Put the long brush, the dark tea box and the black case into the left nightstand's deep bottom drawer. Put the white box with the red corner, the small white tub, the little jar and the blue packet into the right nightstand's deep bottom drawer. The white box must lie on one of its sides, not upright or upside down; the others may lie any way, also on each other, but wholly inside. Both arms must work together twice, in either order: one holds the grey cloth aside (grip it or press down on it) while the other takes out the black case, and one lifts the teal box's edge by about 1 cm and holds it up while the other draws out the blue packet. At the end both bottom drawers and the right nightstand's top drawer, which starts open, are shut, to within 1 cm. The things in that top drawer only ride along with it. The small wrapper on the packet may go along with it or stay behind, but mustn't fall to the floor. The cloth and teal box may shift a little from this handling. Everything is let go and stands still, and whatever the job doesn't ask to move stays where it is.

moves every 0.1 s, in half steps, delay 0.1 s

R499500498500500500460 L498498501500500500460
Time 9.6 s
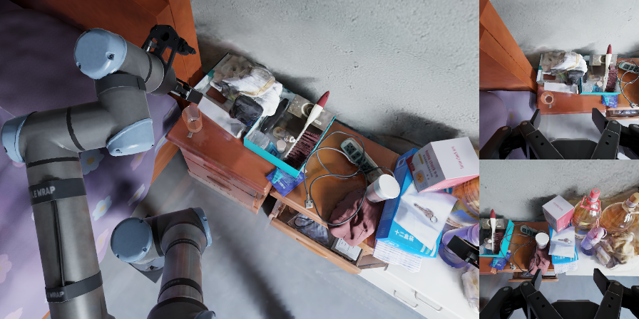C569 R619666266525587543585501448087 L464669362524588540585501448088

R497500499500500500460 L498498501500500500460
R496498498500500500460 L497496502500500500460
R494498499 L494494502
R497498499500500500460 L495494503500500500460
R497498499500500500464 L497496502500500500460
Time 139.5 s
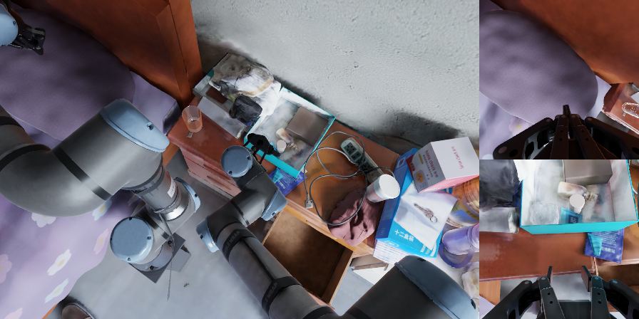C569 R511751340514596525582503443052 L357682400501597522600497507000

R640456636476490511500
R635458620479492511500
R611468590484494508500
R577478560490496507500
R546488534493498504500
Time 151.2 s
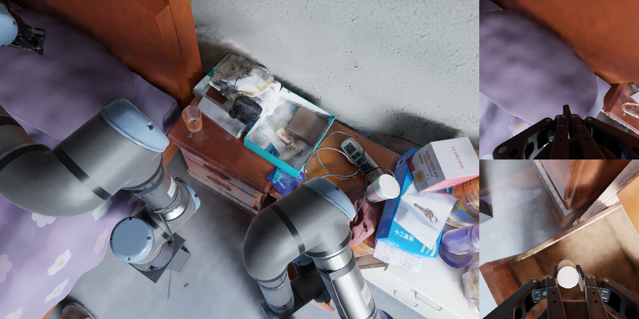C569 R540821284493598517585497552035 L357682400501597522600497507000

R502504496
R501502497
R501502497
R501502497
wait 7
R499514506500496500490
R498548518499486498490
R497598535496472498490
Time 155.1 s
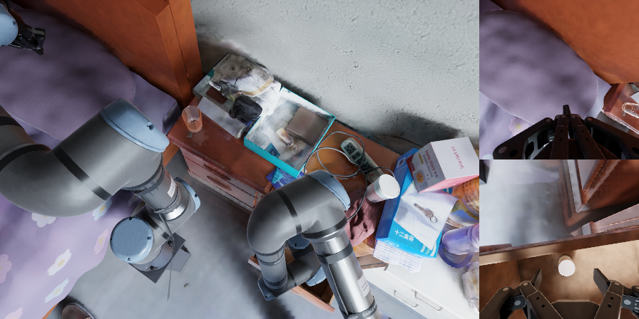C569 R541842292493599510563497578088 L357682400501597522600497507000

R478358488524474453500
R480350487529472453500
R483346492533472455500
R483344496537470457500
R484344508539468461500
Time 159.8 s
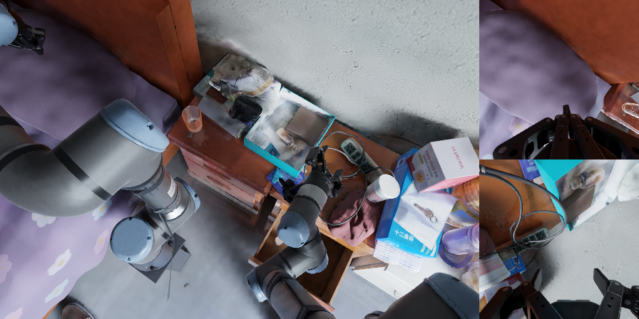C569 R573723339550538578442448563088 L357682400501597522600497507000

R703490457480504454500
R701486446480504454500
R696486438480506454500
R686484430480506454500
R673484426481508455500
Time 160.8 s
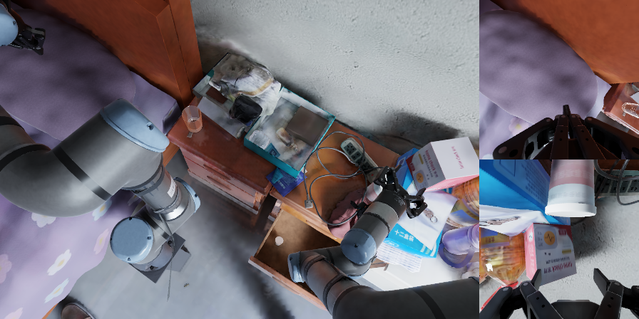C569 R626718323569525568432490573088 L357682400501597522600497507000

R541496471494502487500
R524498482496502493500
R512500490
R507502496
hold
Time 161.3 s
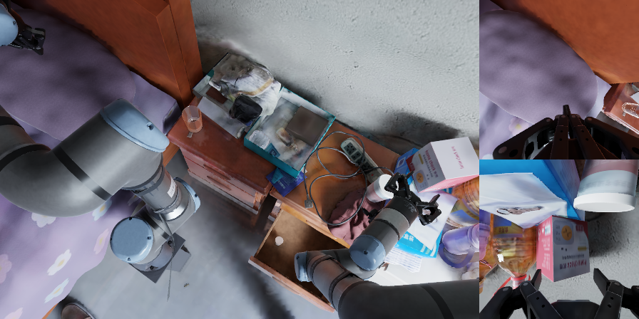C569 R633717318572523566433497574088 L357682400501597522600497507000

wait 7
L508502502501500497500
L528506510503496493500
L565512522506492487500
L607520536509488480500
L653526549510482472500
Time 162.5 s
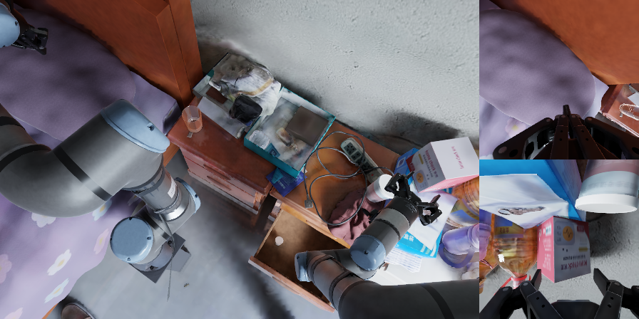C569 R633718318572523566433498574088 L360683401503597523600495508000

L697532554512478464500
L737536554513474454500
L773538547509470444500
L719530532507476455500
L737528520502476448500
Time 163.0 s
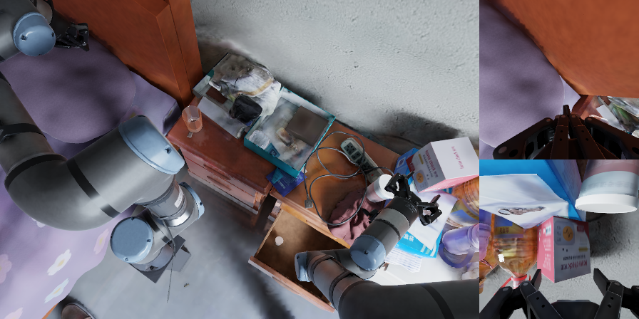C569 R633718318572523566433498574088 L390688409519593530595474519000

L756528506497474444500
L707522499497480454500
L735522484492478448500
L753522467486476442500
L705516470488482453500
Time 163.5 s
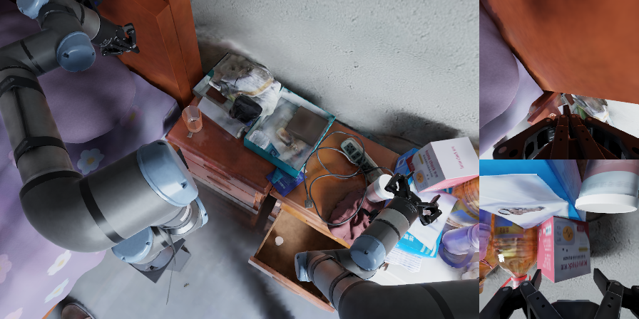C569 R633718318572523566433498574088 L425692411539586533582451530000

L724516452482480447500
L734514434476482444500
L751514416470482439500
L696510428476486451500
L692508418471488452500
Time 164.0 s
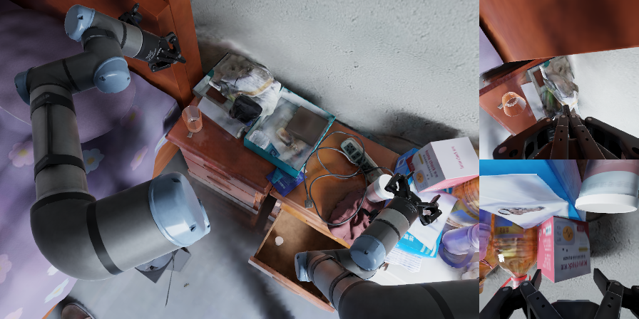C569 R633718318572523566433498574088 L460695403559575530561434544000

L678506411470488453500
L674504404466490455500
L659504404467492457500
L633502414470494465500
L595502434478496474500
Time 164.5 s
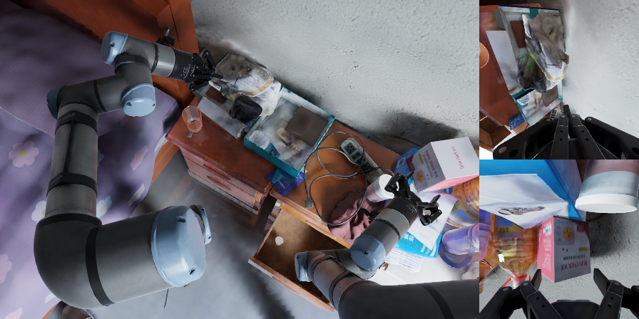C569 R633718318572523566433498574088 L487696390574563523541430558000

L562500455485498484500
L536500474492498491500
L517500486495498496500
L508500495
L505500497
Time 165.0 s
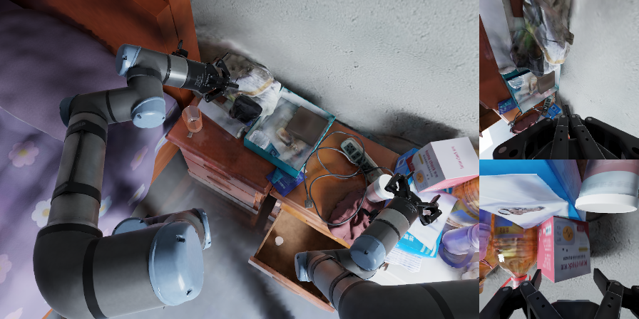C569 R633718318572523566433498574088 L496696384579558520534431564000

hold
hold
hold
hold
L504498502
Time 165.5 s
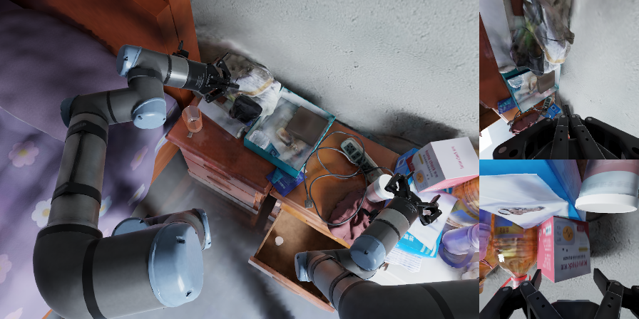C569 R633718318572523566433498574088 L497696383579558520534431564000

L516498506498502501500
L535498518497504502500
L562496529495506503500
L593496540492506503500
L627498549491508504500
L664502554489508505500
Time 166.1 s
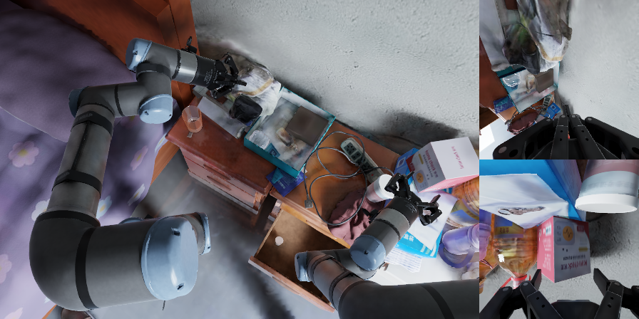C569 R633718318572523566433498574088 L504696386579559517536433565000

L702506550489508505500
L739514541489508502500
L775520524488508500500
L720518512492506498500
L742524491491506497500
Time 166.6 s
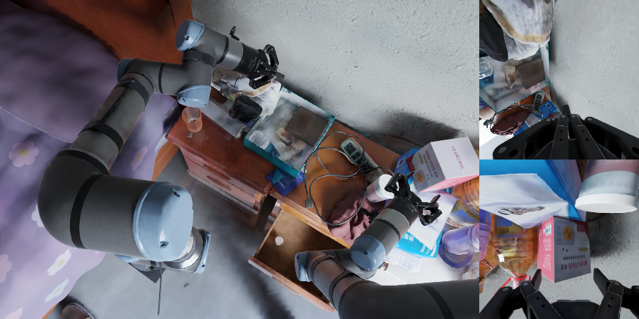C569 R633718318572523566433498574088 L534697393578561510540438567000

L764532467490504492500
L712526467491504494500
L741534442489504490500
L760540412488504489500
L708534425489504490500
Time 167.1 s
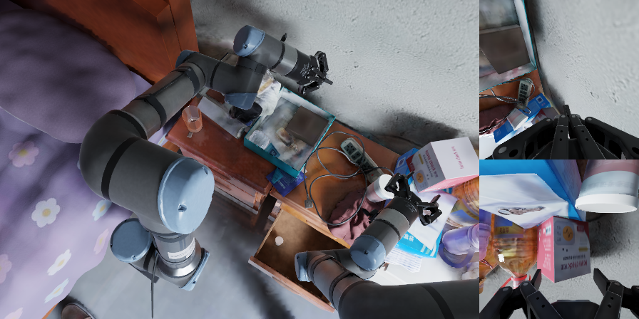C569 R633718318572523566433498574088 L570700389581559505540440569000

L727540398488504489500
L731544374486504485500
L682536394490504488500
L686540375487504487500
L678542366487504487500
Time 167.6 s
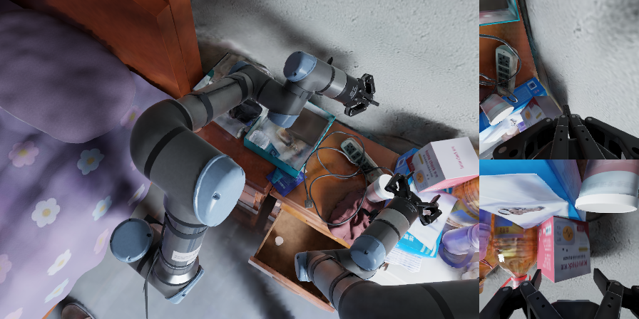C569 R633718318572523566433498574088 L603706374584554500538442572000

L669542360486504485500
L647540367487504487500
L612532394489504490500
L573522429493502493500
L542514458495502496500
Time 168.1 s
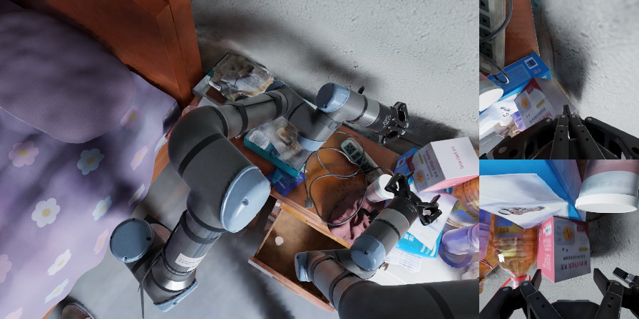C569 R633718318572523566433498574088 L626711355588548495535444575000

L522510479
L511506491
L505506497
L503504501
L501504502
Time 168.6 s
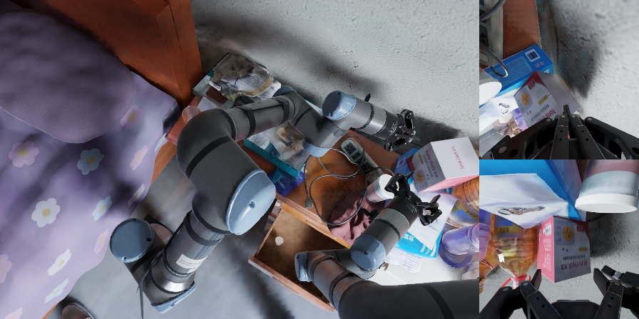C569 R633718318572523566433498574088 L630713350588547493535445576000

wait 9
L529518500
L582556497500504500500
L605576494
L594568491
L567550493
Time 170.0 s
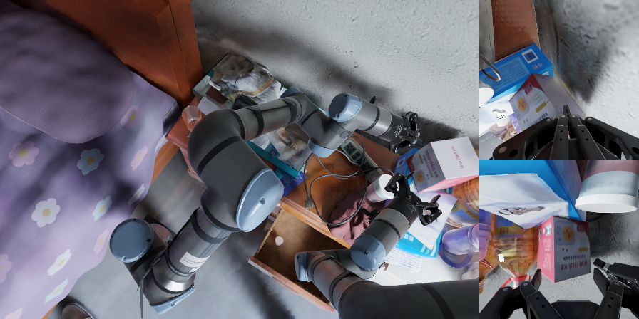C569 R633718318572523566433498574088 L637718351588547492536445575000

L539528494
L518514495
L509506496
L505502497
L502502496
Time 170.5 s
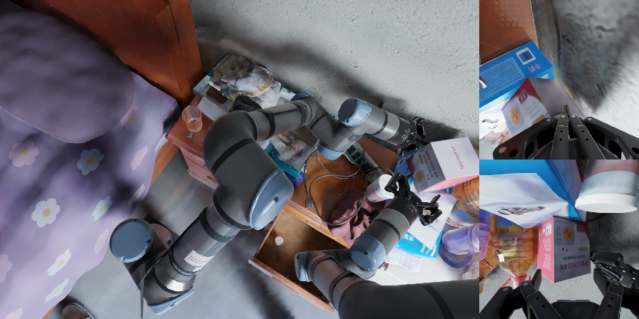C569 R633718318572523566433498574088 L643722350588547492536445575000

L502500496
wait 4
R522508524
R570526564
R598536582
R589534571
R566524550
R539516527
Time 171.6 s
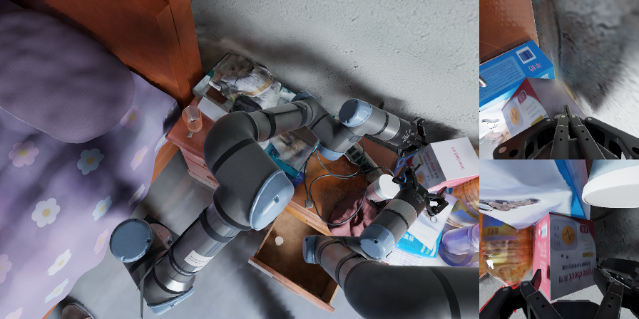C569 R642721326572523566433498574088 L644723350588547492536445575000

R519508514
R509506506
R505504504
R502502503
hold
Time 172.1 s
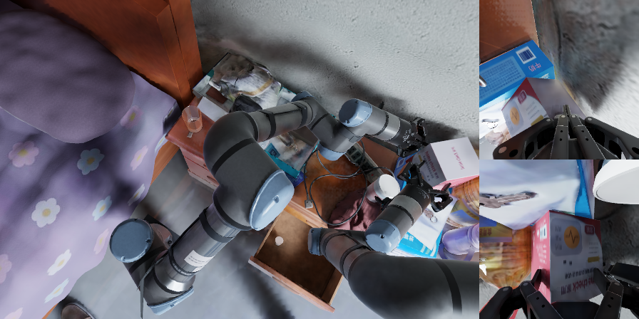C569 R646722328572523566433498574088 L644723350588547492536445575000

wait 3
R500504500498500501460
R500504500498500501460
R500502500500500500460
hold
R498500501500498500460
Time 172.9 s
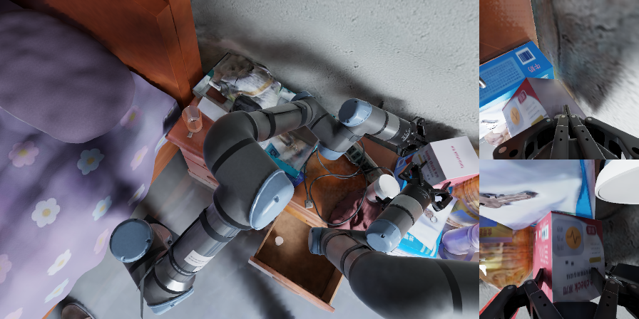C569 R646722328572523565433498574077 L644723351588547492536445575000

R494500499500498500460 L502500492
R494500499500498500460 L502500492
R494500499500498500460 L502500492
R496500500 L502500492
L502500492
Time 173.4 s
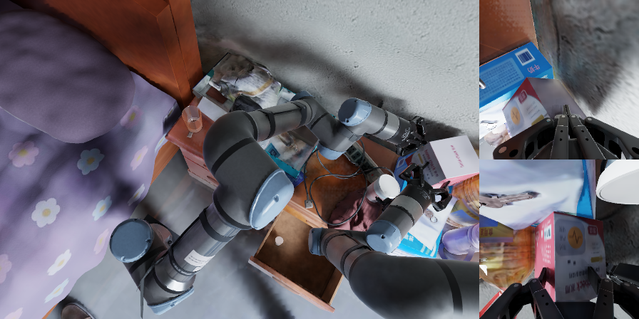C569 R646722328572523566433498574072 L644723351588547492536445575000

L502500492
L502500492
L502500492
L502500492
L502500492
L502500492
L502500492
L502500492
R496490500 L499490491
R492480498 L498478489
R484460494 L490460485
R476442489 L481442479
R477450491 L483448480
R481462493 L486460483
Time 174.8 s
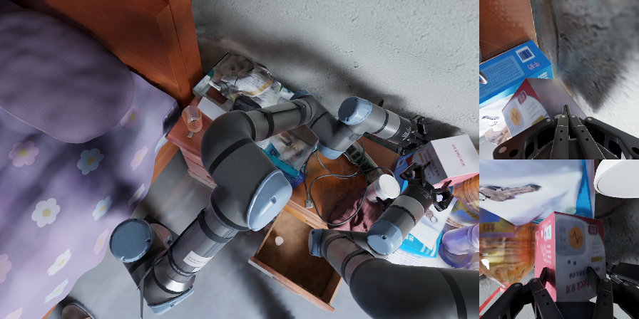C569 R645719327572523566433498574070 L642719350588547492536445575000

R488478496 L491474487
R492488498 L496484491
R494492499 L499490491
R496496500 L502492492
R496496500 L502492492
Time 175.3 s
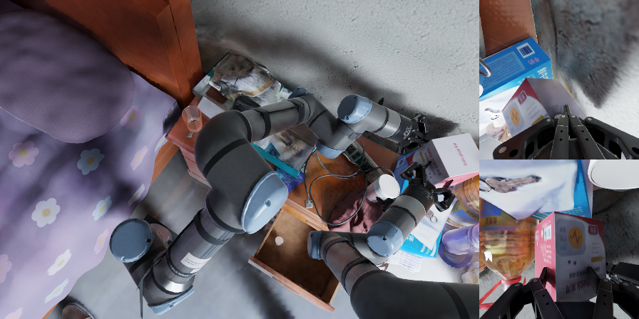C569 R643715326572523566433498574070 L641716349588547492536445575000

R496496500 L502494492
R497496502 L502494492
R487484494500496504490 L489480486499498503500
R475472487501492509490 L477468479498496508500
R460456476499484517490 L455454467498488516500
R449446466497478525490 L438444456495482522500
R449448466496476527490 L438446456496480524500
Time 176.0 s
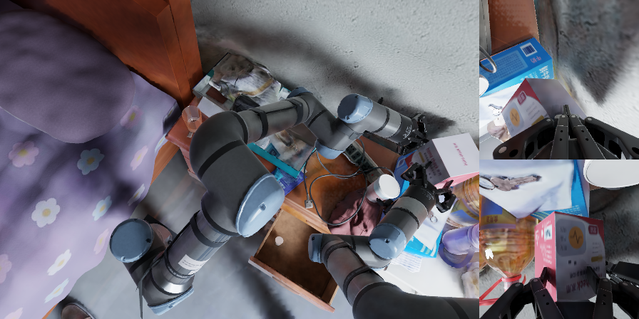C569 R641712325569526568431496572069 L638713348587550494536446576000

R453456468495478525490 L444454458495482522500
R461464473495480522490 L451462461496484519500
R465470475497482521490 L456468464496486517500
R467474478496482519490 L459470467496486517500
R471478481498484518490 L464474471497488514500
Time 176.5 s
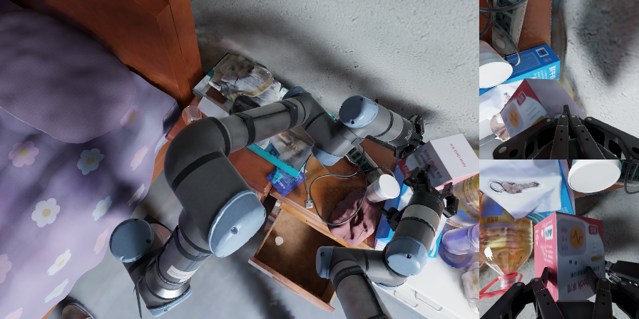C569 R635706320557535574424489564067 L630707344581559501534452581000

R472478482496486517490 L466474470495488515500
R472478482495486518490 L466476470495488515500
R472478482495484518490 L465476468494488516500
R471478481494484520490 L463476469494486516500
R469478482494482520490 L462476467494486516500
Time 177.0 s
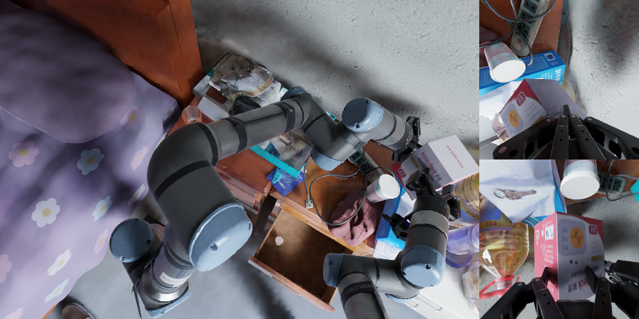C569 R631703317548542577421483559065 L624704340575566506532457584000

R474480486496486517490 L470478472496490512500
R474482486496486517490 L470480472494490513500
R473482484495486515490 L467480471494490513500
R470482484495486518490 L466480470493488514500
R469480482493484519490 L462480467493488514500
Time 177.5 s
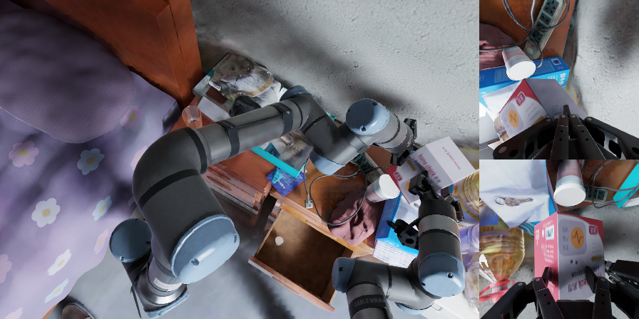C569 R628700315538548579418478553064 L619702337569572509529461587000

R469480482493484519490 L462480467494488516500
R474482486494488516490 L470482472494490513500
R473484484494488516490 L470484472494490513500
R471484485494488516490 L469484470493490512500
R469484482494488516490 L465484468493490512500
